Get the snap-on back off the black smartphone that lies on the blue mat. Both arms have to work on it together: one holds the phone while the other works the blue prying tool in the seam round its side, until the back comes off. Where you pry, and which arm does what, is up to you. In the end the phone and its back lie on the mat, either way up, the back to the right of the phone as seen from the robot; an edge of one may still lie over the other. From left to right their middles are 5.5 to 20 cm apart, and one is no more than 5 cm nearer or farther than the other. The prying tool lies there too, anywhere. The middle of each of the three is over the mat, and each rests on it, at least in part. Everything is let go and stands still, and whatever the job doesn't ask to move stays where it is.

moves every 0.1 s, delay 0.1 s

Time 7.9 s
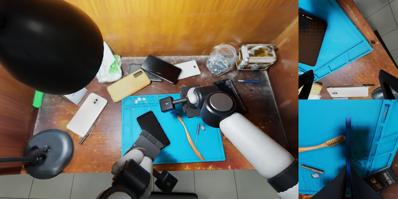C569 R536647299501600501484499599005e570566219 L492634259487598516437504423089e435543203

R497497499 L521507527504518505500
R498498500 L518508524504516504500
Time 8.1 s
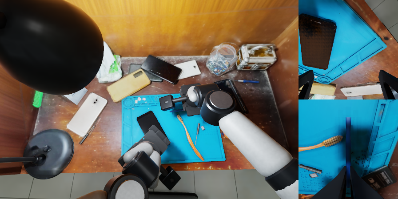C569 R536647299500600501484499599005e568566219 L496636264485597520427503432089e439545206

R498498500 L512505515502511503500
R497497499 L510505513502509502500
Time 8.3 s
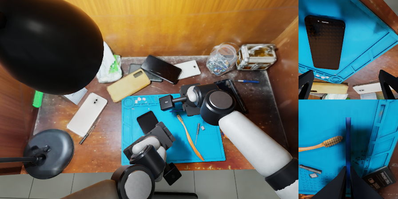C569 R535647299500600501483499599005e568566219 L499637268485596524420502440089e442546209

L509507514502509502500
R501498501 L509507513502508502500
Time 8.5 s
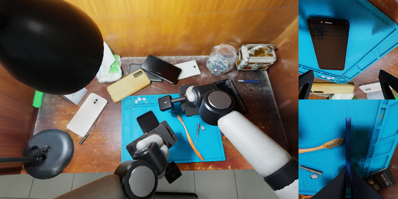C569 R535647299500600500483500599005e568566219 L500638270484595526416501446089e444547210

L509506510502506501500
L508504508502505501500
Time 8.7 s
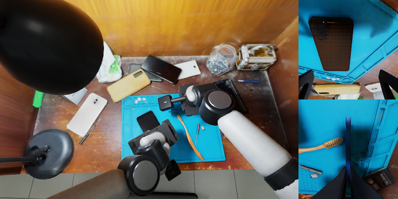C569 R535647299500600500483500599005e568566219 L501640272484595527413500450089e446548211

L505504507
L504503506
